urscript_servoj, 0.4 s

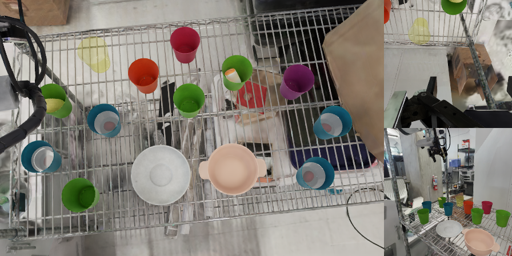R joints 11 46 15 -61 -17 132 21, 825 293 368, 43 13 -89, -13 99 8, 89. Camera 531 -2 855, 25 -2 -97, -8 -100 0
servoj([0.1862, 0.8050, 0.2661, -1.0661, -0.2960, 2.3088, 0.3654])
rq_move(0)

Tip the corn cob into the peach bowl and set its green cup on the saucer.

servoj([0.1906, 0.9002, 0.2358, -1.1360, -0.3572, 2.5736, 0.3277])
